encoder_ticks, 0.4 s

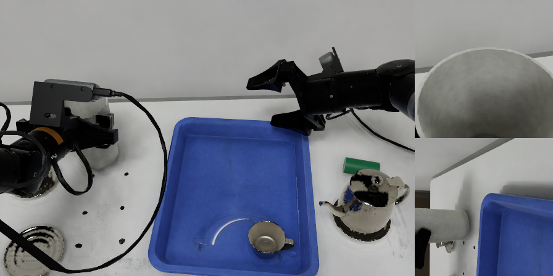R joints 4 148 -119 75 57 -27, 569 -100 113, 36 83 -42, 5 -47 -88, 100. L joints -7 121 -66 6 -25 -4, 548 216 108, 87 -17 -45, -19 -98 0, 80. Camera 13 -1 620, 68 1 -73, -1 -100 -3
2095,3727,695,2900,2692,1743,100,1969,3421,1295,2118,1761,2003,80

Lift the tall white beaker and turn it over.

2095,3727,695,2900,2692,1743,100,1969,3382,1287,2131,1789,1987,64
